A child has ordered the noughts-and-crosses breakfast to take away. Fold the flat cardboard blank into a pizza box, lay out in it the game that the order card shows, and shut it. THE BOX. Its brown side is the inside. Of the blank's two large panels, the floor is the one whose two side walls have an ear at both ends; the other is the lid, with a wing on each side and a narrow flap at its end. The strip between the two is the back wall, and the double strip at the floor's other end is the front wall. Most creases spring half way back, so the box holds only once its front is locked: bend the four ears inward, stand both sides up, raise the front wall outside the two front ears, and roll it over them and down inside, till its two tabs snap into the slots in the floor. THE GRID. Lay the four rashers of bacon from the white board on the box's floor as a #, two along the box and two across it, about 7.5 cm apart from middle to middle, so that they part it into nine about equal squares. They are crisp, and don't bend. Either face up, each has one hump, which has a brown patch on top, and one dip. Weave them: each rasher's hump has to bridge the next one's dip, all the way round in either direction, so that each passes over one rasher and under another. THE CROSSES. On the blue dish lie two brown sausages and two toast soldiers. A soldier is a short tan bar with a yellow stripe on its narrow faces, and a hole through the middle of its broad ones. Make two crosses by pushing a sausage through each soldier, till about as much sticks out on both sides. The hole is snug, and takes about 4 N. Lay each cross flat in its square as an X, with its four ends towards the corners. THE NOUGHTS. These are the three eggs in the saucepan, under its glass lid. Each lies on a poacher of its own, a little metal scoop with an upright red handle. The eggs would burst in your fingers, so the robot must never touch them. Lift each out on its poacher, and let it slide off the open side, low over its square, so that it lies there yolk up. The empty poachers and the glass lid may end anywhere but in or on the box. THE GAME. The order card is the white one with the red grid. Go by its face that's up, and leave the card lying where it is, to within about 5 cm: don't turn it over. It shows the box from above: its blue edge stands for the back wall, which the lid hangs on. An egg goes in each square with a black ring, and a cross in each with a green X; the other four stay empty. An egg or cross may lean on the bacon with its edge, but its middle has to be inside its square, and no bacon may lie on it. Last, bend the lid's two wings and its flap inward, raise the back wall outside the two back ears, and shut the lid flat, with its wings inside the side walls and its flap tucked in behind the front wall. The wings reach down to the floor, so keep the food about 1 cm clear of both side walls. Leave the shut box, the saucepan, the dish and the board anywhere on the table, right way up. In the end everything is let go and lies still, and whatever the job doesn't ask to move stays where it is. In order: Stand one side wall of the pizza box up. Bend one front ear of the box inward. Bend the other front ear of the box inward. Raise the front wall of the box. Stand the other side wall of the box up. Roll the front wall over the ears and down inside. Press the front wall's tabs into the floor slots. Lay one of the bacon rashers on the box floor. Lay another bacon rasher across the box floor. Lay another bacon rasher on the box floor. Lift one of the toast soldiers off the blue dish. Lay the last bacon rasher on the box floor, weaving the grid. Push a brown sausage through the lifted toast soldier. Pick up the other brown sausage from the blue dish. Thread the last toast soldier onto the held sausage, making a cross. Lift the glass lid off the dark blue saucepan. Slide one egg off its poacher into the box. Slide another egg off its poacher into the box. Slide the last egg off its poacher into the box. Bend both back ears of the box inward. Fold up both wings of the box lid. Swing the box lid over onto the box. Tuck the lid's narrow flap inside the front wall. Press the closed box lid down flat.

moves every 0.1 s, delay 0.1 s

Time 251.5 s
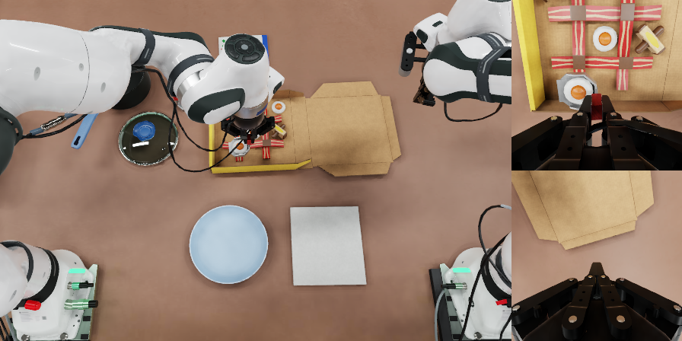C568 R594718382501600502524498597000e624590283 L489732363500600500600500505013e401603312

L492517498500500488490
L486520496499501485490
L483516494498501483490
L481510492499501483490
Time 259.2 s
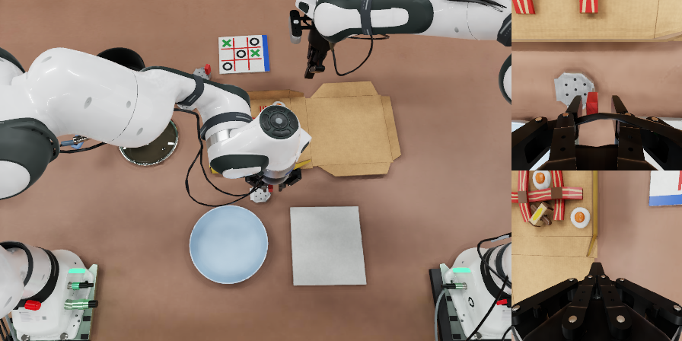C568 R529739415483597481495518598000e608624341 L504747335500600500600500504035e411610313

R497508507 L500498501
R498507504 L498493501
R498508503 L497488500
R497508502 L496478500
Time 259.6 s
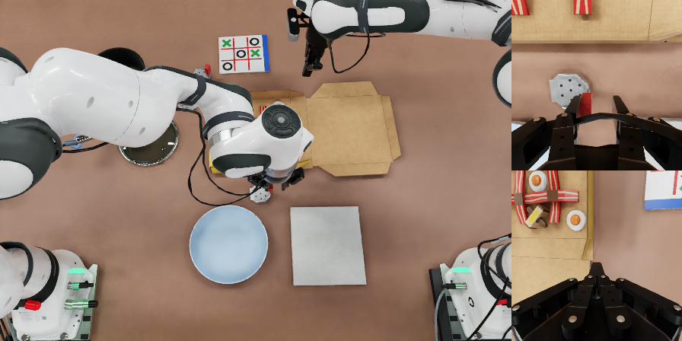C568 R528740417483597481494518598000e607626343 L505746336501600500600499504036e411610313

R498507502 L495468499
R499505502 L499465499501508501464
R499502502 L501464499501517500464
L506474501502528500465
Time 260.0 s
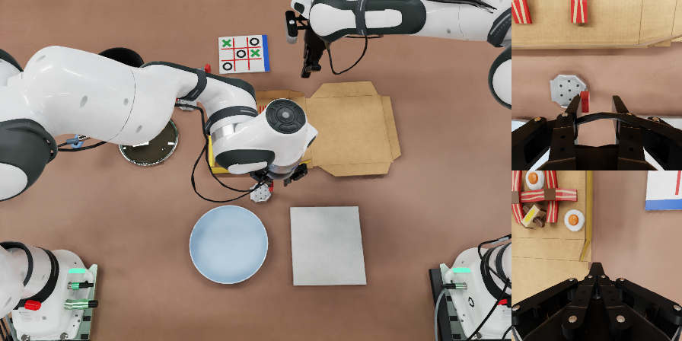C568 R528742417483597481493518598000e607628344 L507741337500600502600500501028e411609312

R500498500 L509484504503536500480
R501498499 L511494507505540501495
R502498499 L513500509505542502500
R502499499 L517505508504543503500
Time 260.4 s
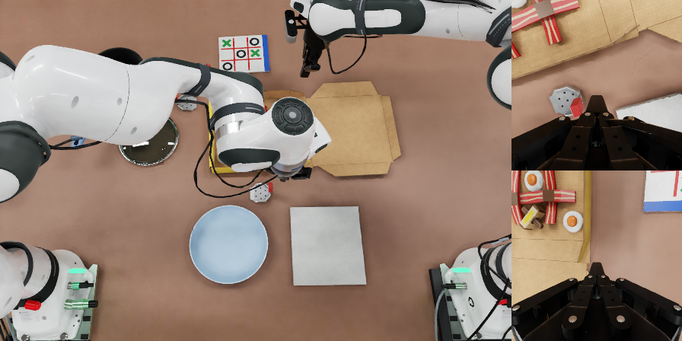C568 R527742418483597481493518598000e607628344 L511736339502600507594501467000e411608311

R502499499 L520508508504543503500
R502499499 L522509509504543504500
R501499498 L522509509504543504500
R501499498 L522507509504543505500
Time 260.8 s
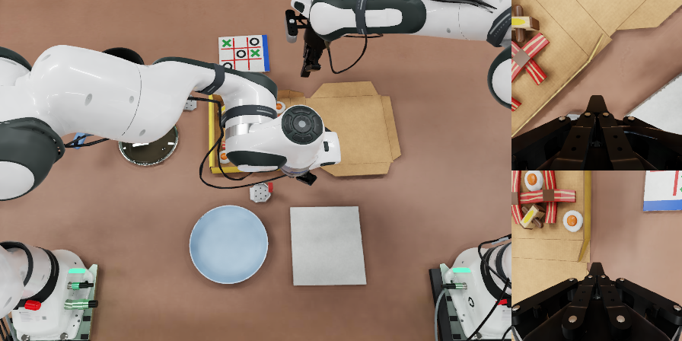C568 R527742418483597481493518598000e607628344 L517738342504599514568508427000e414612314

R501499498 L522506508504542505500
R501499498 L522506508505542506500
R501500498 L522505508505542507500
R501500499 L523506508504535506500
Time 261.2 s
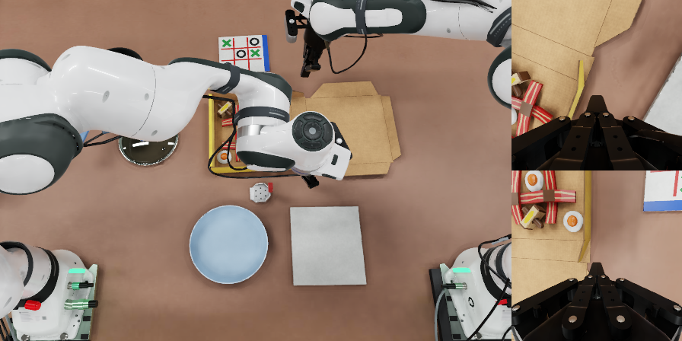C568 R527742418483597481493518598000e607628344 L523740345505598519536516408000e417616316

R502500499 L525506508503528505500
R501500498 L519505505501518504500
R501500498 L512503501500511503500
R501499499 L506501498499506502500
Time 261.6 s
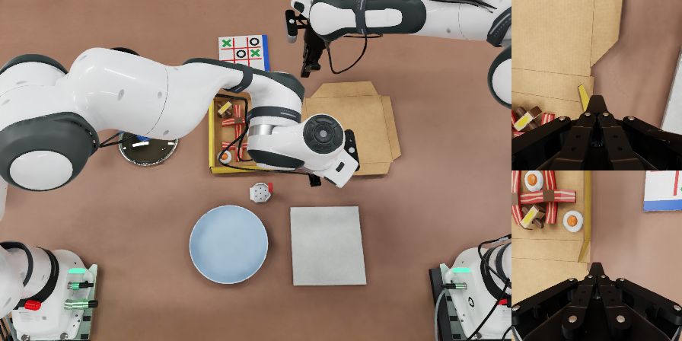C568 R527742418483597481494519598000e607628344 L528742348506597522510521403000e420621319

L503498497499504501500
L501497497499504501500
L501496497499504501500
L500497497
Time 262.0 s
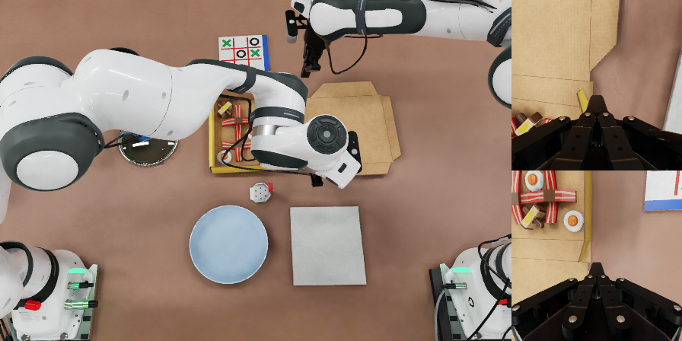C568 R527742417483597481494518598000e607628344 L530742348506597522507522403000e421622319

L500498498
hold
L498500501
L498501501
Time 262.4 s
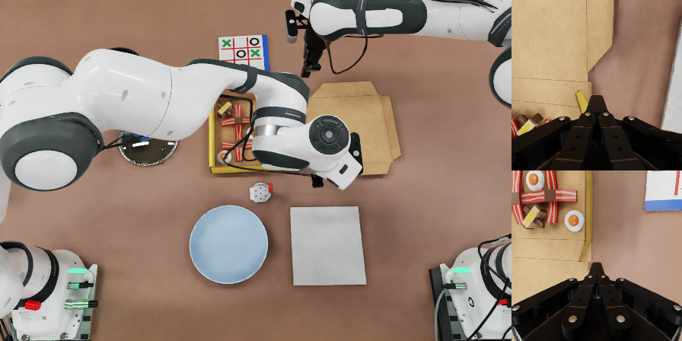C568 R527741417483597481494518598000e607628344 L530742348506597522505521402000e421622319

hold
L499502498
L500502497
L500501497
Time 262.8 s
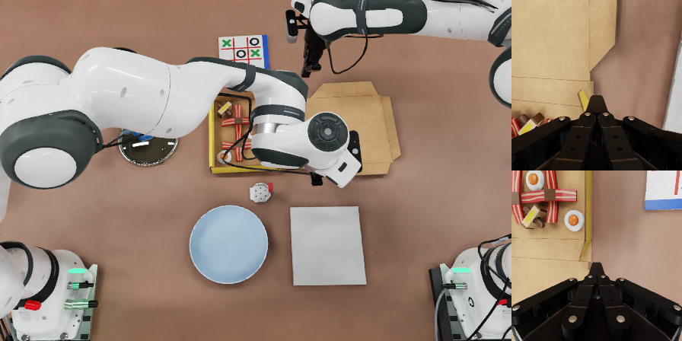C568 R528741417483597481494518598000e607628344 L530742348506598521505521402000e421622320

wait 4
R497502499499499501500
R494504498498499502500
R494504498498499502500
R494504498498499502500
R494515498498499502500 L499510500
R494526497498499502500 L499521501
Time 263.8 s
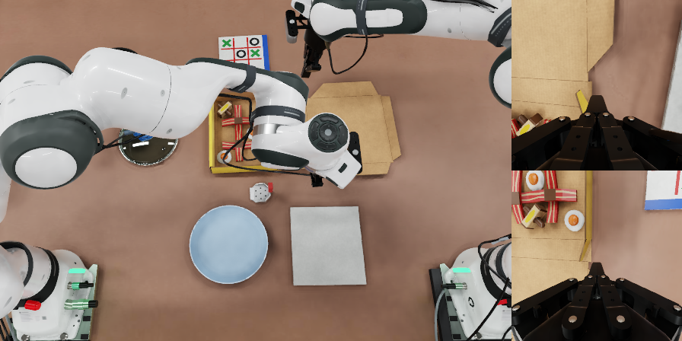C568 R528742417483597481494519598000e607628344 L530742348506598521505521402000e421623320

R494532497498499502500 L499529503
R494535497 L500533505
R495528495 L501528509
R495521492 L503521513
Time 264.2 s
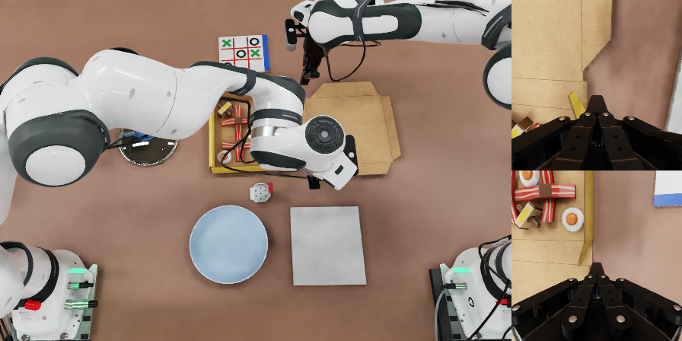C568 R527749415483596479494521598000e607631345 L528749348505598518505518402000e422625321

R495512489 L504511518503500499500
R495505486 L505503522504500499500
R494502484 L503500524504501499500
R494499483 L501499524503501499500
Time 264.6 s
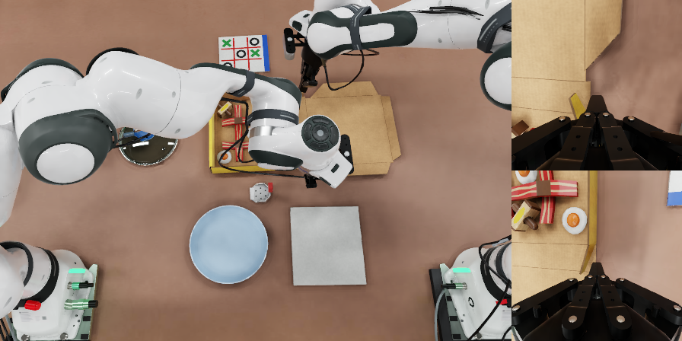C568 R526754412482596478494521598000e606632346 L527753351505598518507518402000e423628323

R493497483 L497500523503502499500
R492496483 L494501522503502499500
R491495485 L492501520502502499500
R490496486 L490501517502502499500
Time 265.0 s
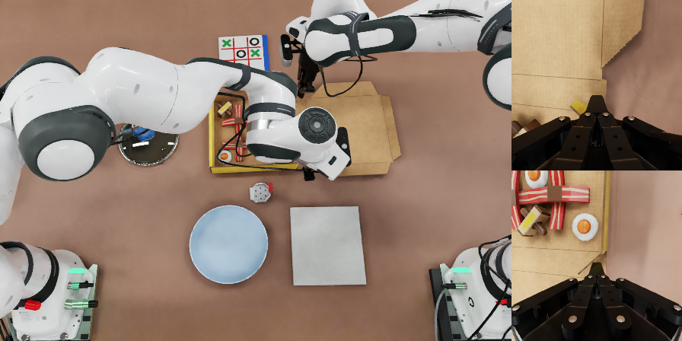C568 R524754408481596478492521597000e606631345 L526753355505598519507519402000e422628324

R492496490 L491501513502502499500
R494497493 L492501509502502500500
R496497496 L494500505503502500500
R498497498 L496500503503502500500
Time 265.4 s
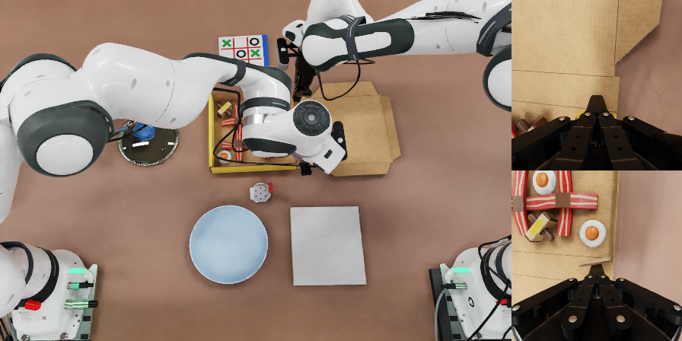C568 R521754405481596478492521597000e605630344 L524753359506598519507518402000e421628325

R507491502 L504492500503502500500
R515484507 L512485497503502500500
R525474515 L522474489
R533466521 L531464484
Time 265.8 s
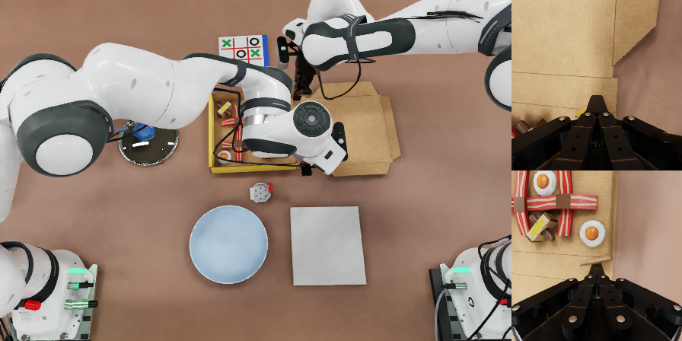C568 R522752406481596479493520598000e606629344 L526752358506598519506518402000e421628325

R536471520497498502540 L533468484505500501540
R535479516494496504540 L532475486507499500540
R534488513491495508538 L533484487510498499539
R531494513488495511525 L534491489513497499527
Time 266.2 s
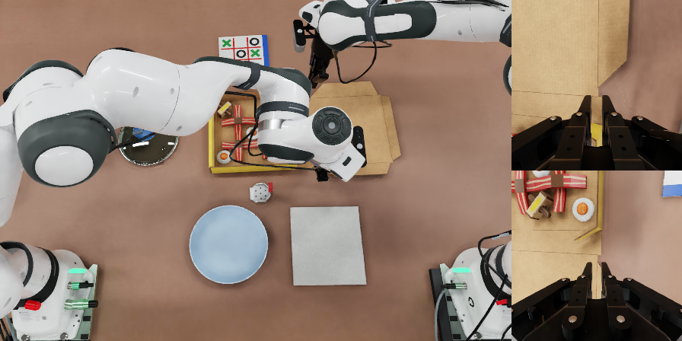C568 R535744413482596477493522597028e613625344 L536744351508597522505522403026e425628320

R529497515487496513512 L536496492515497499514
R526500518486496514500 L539501492515496498500
R516508517487496514500 L535509495513497498500
R507515515488497514500 L529517499512497498500
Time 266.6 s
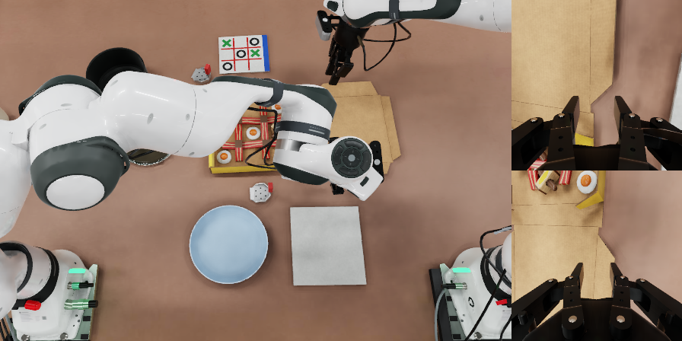C568 R547743416478592468489530595039e619627346 L544742346510594533506533406040e430629314

R495519511490497513500 L520520505510497498500
R488519507492498513500 L513520509509497498500
R485512505494498511500 L510512510506497498500
R486505504495498509500 L510505509505498498500
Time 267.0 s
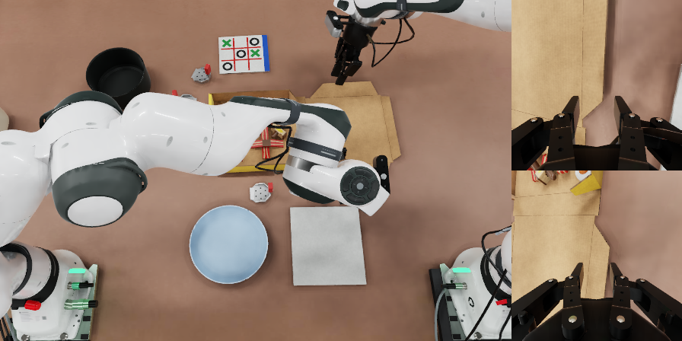C568 R551750418472588460485537592039e622634351 L547749345509591541508540409040e434634310

R488498503496499508500 L510499508504499498500
R489495504497499507500 L510497506503499498500
R490496503498499507500 L510498505503499498500
R491497503498499507500 L509499504503499498500
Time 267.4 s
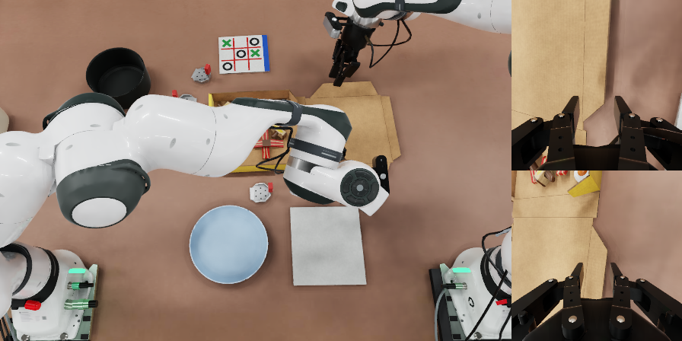C568 R549750418471586459484538591039e622637352 L548749346510590542508541409040e435636310

R493499503498499505500 L508500504503499498500
R496501502498499504500 L505502502
R497502502 L503502501
R498501501 L501501501
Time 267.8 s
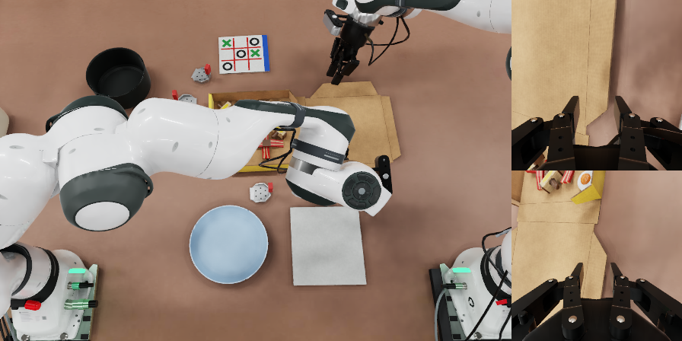C568 R548749419468585457481538590039e622638353 L550749347511589544510543410040e436636310

hold
hold
R501498499
R501498499
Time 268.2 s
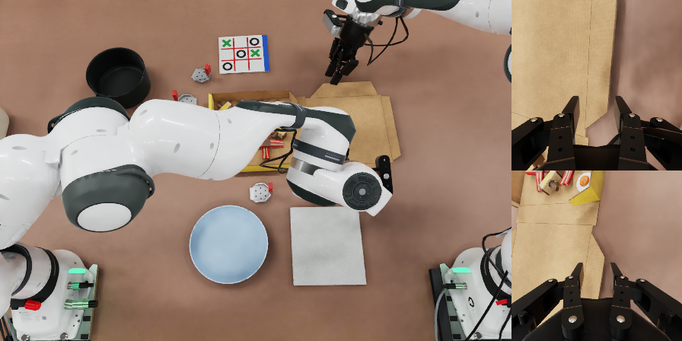C568 R547750419466584457480539590039e622640354 L550749347511589544510543410040e436637309

R502499499
R502499499
R502499499
R502499499
R502499499
R502499499
R502499499
R502499499
R502499499
R502499499
R501500498
R501500498
R501501498
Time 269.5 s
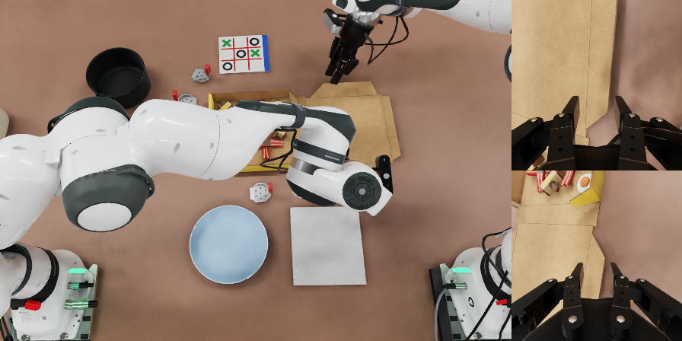C568 R547749419467584457480538590039e622640354 L550749347511589544510543410040e436637309

R501501498
hold
hold
hold
hold
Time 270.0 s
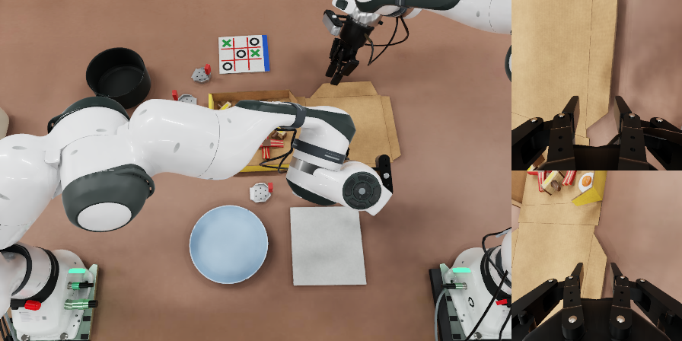C568 R548749419467584457480539590039e622639353 L550749347511589544510543410040e436637309

hold
hold
hold
hold
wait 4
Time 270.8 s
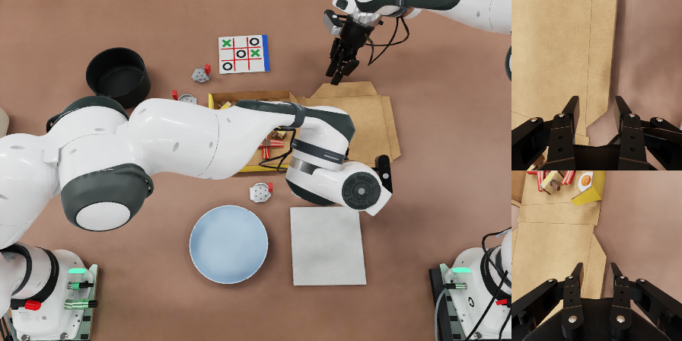C568 R548750419467584457480538590039e622639353 L550749347511589544510543410040e436637310

hold
R500505500 L500506500
R499510499 L500511500
R499513497 L500513502
R499514496 L501515504
R499513496 L502515507
R499512496 L504515508
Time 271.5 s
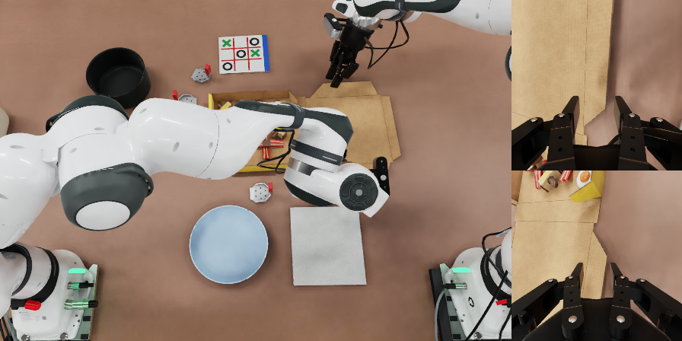C568 R548752418467584457481538590039e622639353 L549750347511589544509543410040e436637310

R498509496 L505514508
R498507497 L505513507
R498504499 L506511506
R499503500 L507510505
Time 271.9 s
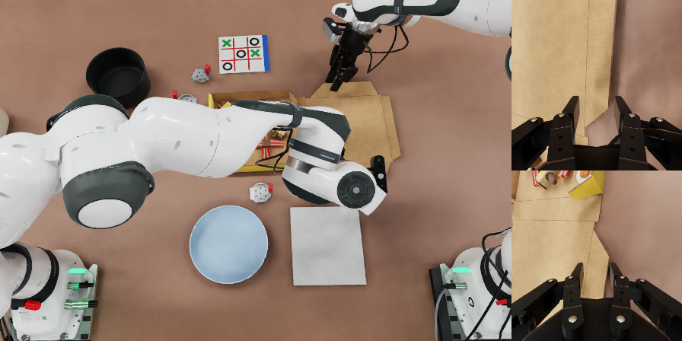C568 R548754416467584457481539590039e622639353 L548752348510589544509543410040e436637311

R499502501 L507509504
R499502501 L507508503
R499502501 L507508503
R499502501 L507508503
R499502501 L507507503
R499502501 L508505503
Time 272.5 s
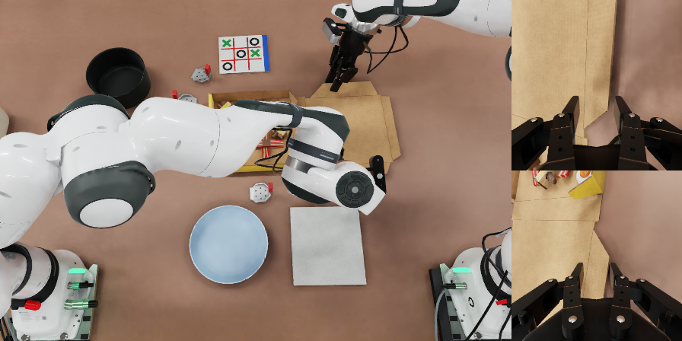C568 R548754416467584457481539590039e622639353 L548753349511589544509543410040e436638311

R499502501 L507503502
R499502501 L506500501
R499501498 L503499503
R499501495 L501497506
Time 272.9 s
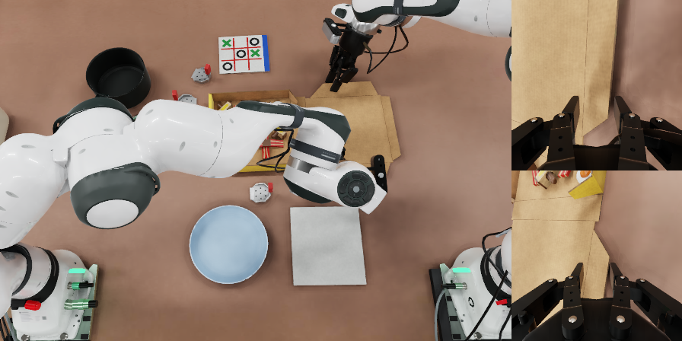C568 R548754416467584457481539590039e623639353 L549755350511589544510543410040e437640311

R499500492 L499497508
R499499489 L498497510
R500495489 L497496509
R501491489 L497495508
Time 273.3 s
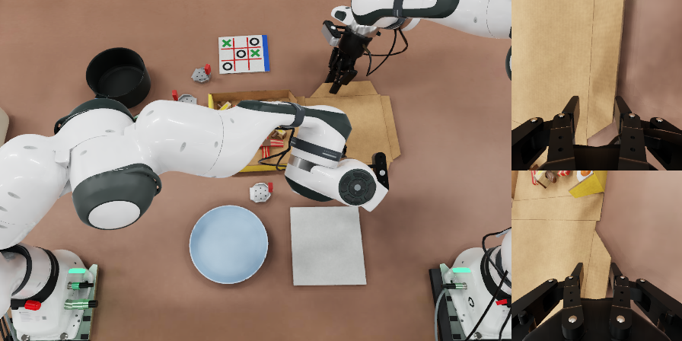C568 R547756415467584458481538590040e623639353 L550754351512589545511543411040e437641311

R502486487 L496491509
R502483485 L496488511
R503481483502501499500 L495486513496501502500
R503481480504502499500 L493486515493502502500
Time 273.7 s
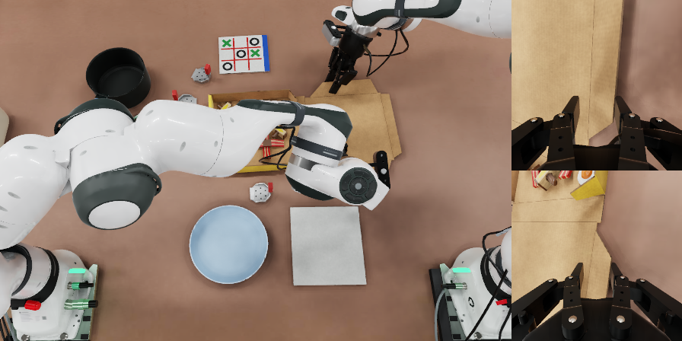C568 R547755415466584459481537591040e624637353 L551753352512589545511544411040e437641311

R503483477509504499494 L492488515486503502494
R504485474513506499494 L491490515480503502494
R505489471515507499492 L491494515477503501492
R507492468515508499500 L492499515476504501500
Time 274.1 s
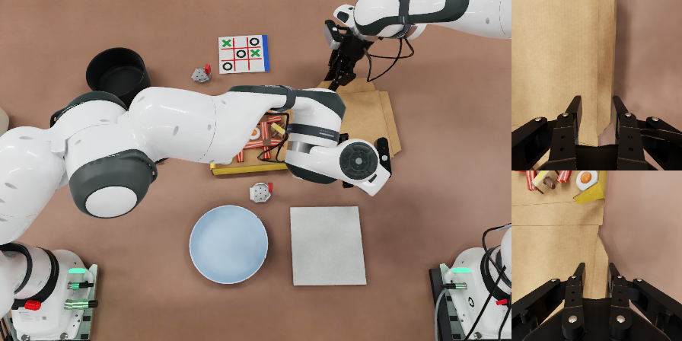C568 R546752415463588471485525595034e625630349 L551750356513593535509534406035e435641316

R509494467512506498500 L493503512479503501500
R509495469509505498500 L496505508482503501500
R509496472506504499500 L497506504485503501500
R508496476505504499500 L498505502487503501500
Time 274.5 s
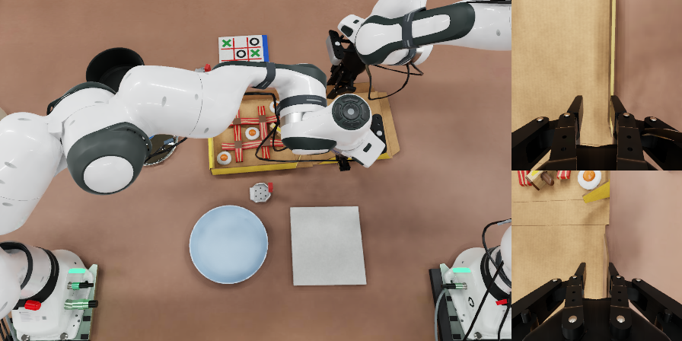C568 R546753409462592486490511599032e626620342 L550750362514597519508518402032e431644324

R507495481503503499500 L498503499490502501500
R506495483 L498501498493502500500
R505495485 L498499496495502500500
R504494486 L497498496495502501500
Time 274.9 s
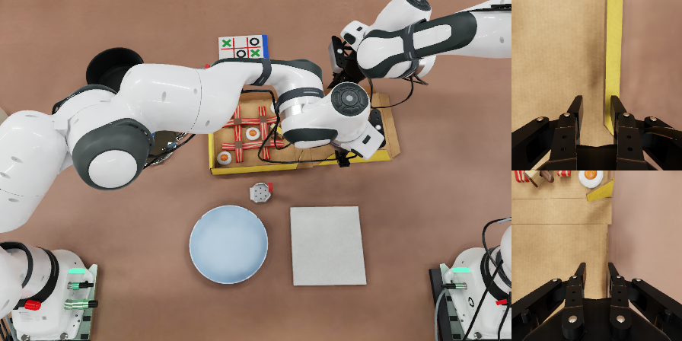C568 R547753407462592492492505600032e626617340 L550752363514598513507512401032e431647326

R503494487 L497497496495502501500
R502494488 L497497497495502501500
R501490496 L497492495497502500500
R499487503 L498488493
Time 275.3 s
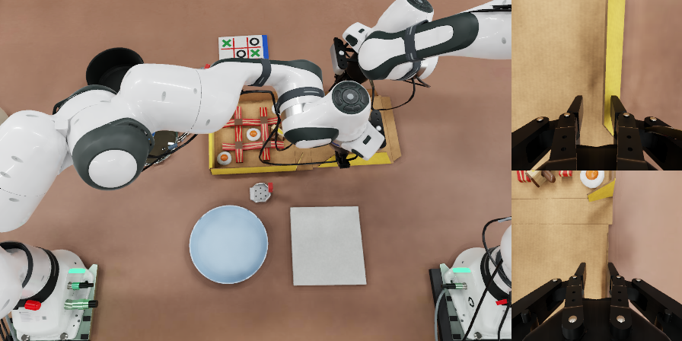C568 R548752405463592492493506600032e626616338 L550752361513599510506510401032e431647326

R498475509 L498476490
R498465513 L497464486
R497470515 L496467487
R498479515 L493474488
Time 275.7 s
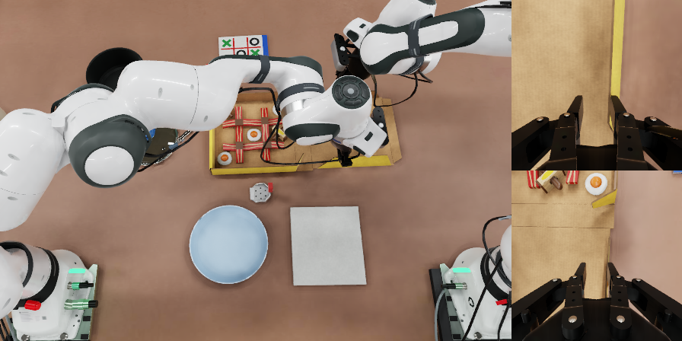C568 R548746404463593490492508599032e626613336 L551747361515598509506509401032e430646326

R498490514 L491485489
R497497513 L490493488
R497500513 L490497488
R497500513 L490498489
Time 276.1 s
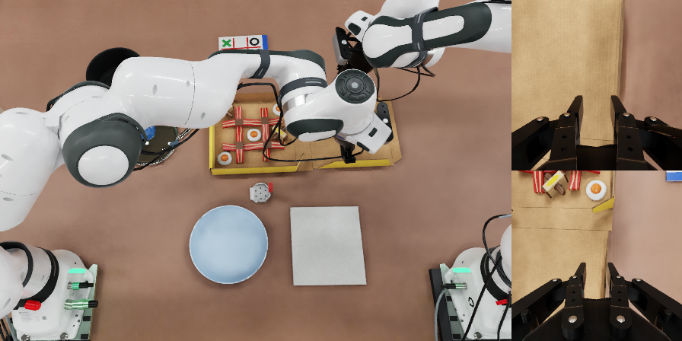C568 R548742405464593490491507599032e626611333 L552743360515598510506509401032e430643325

R497500512 L491499491
R497501511 L492500493
R497503507 L494502496
R497504505 L497502499
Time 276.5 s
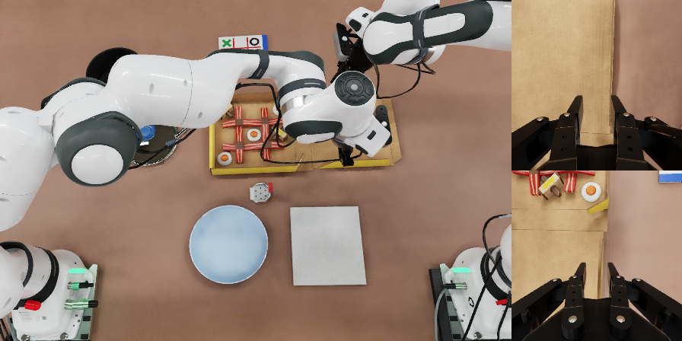C568 R548741407463593491493507600032e626611334 L550742358514599509505509400032e429641325

R498505502 L500502501
R499503501 L502502501
L503501501
L503501501
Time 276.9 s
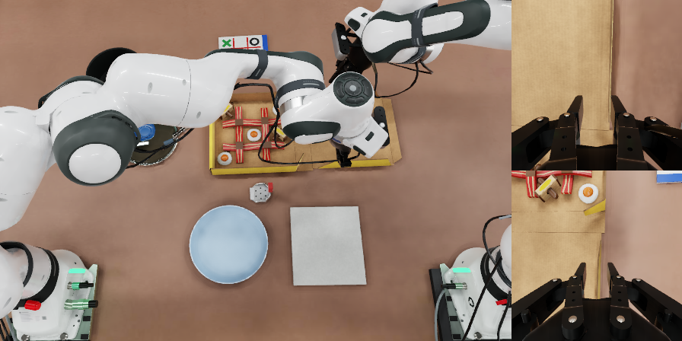C568 R547743408462592490494508599032e627612335 L549742358513599509505509400032e428640325

R502499500 L503501500
R502499499 L503500500
R502499499 L503500500
R502499499 L503500500
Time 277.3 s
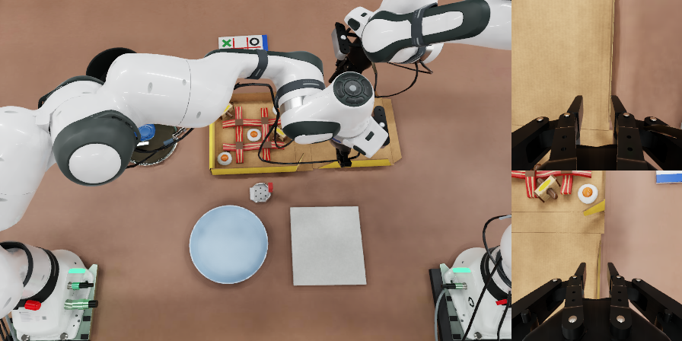C568 R547743408462592490494508599032e627613335 L549742358513599509505509400032e428640325

R502499499 L503500500
R502499499 L503501500
R502499499 L502501500
R502499499 L502501500
R502499499 L502501500
R502499499
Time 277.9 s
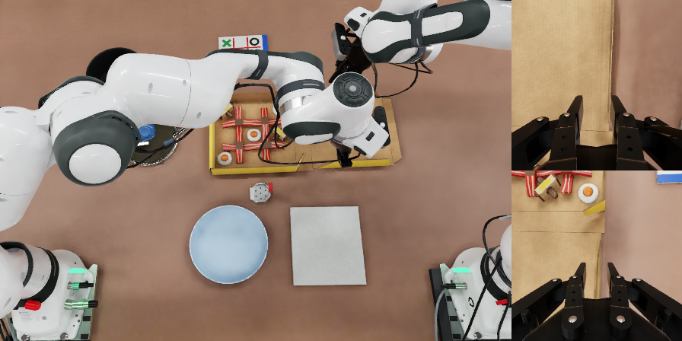C568 R547743408462592490493507599032e626613335 L549742358514599509505509401032e429640325

R502499499
hold
L501500502
L501500501
R501500498
R501500498
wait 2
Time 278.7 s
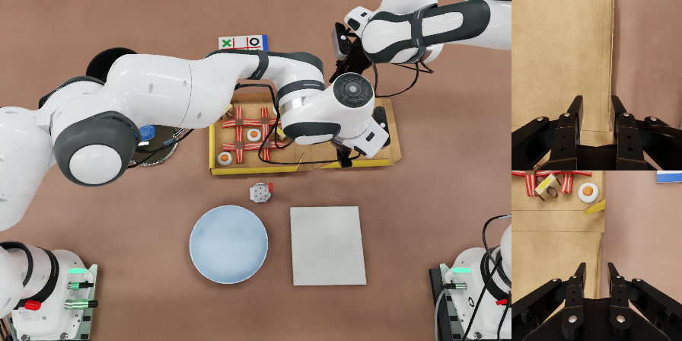C568 R547742408463592491493507600032e626612335 L549742358514599509505509401032e429640325

hold
hold
hold
R509497495496511502500 L490498502498495500468
R518493489492521504500 L479494505497490499468
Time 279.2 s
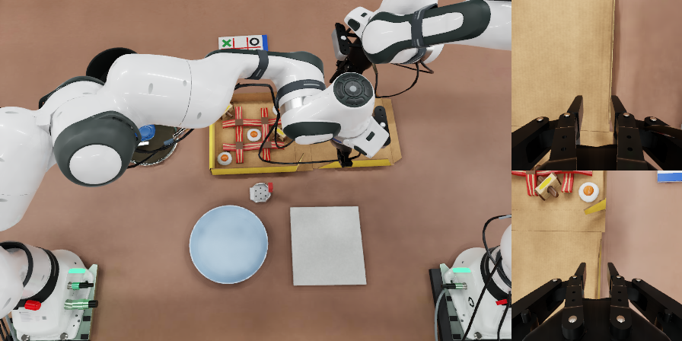C568 R548742408463592491494508600032e627612334 L549742358514599510506509401032e428640325

R529491482487532506500 L456494509495481498469
R537490477485538508500 L434493512494474497484
R541491474483541509540 L412493513494469498500
R541492472482541509540 L397492513493466499500
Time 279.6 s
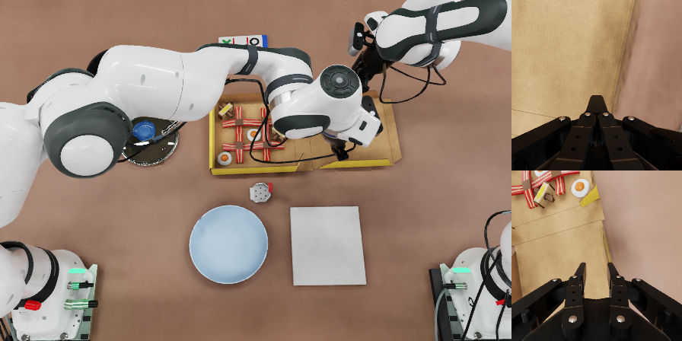C568 R558741402455589490528524593033e631607329 L541742363517598507530501405000e422634328

R540493472481541508540 L390492510493464500500
R539493473480541508529 L388492507493463500500
R537493474479540508516 L389493505493463500500
R536492473478539509500 L391493503493463500500
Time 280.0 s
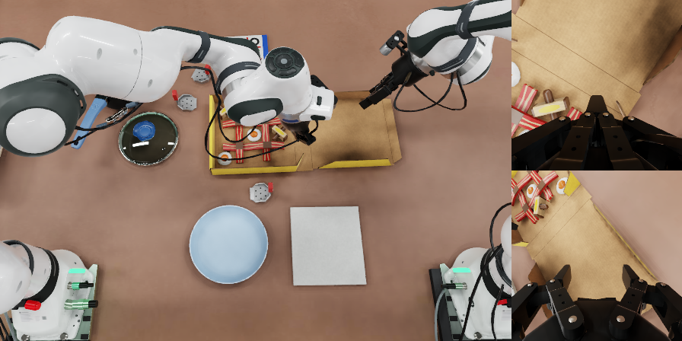C568 R571741394445583493560545567075e636602322 L516741370517598504563492423000e408620329

R536492474476538510500 L392494503493463500500
R535492475475538510500 L393494503493463500500
R532497478476536510500 L394495503493463501500
R529502482477534510500 L395495503493463501500
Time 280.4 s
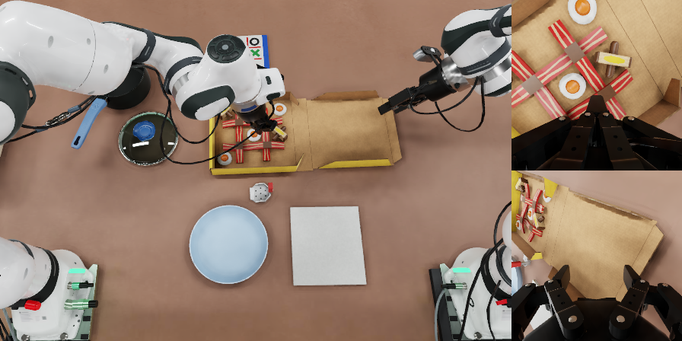C568 R582741386437578494573561532075e638599316 L493741374518598502585485450000e396610326

R516512490485524508500 L399497502494464501500
R504521497492514506500 L402499501494465501500
R494523503497507504500 L419508497495470502500
R489525508499504504500 L436515494496475502500
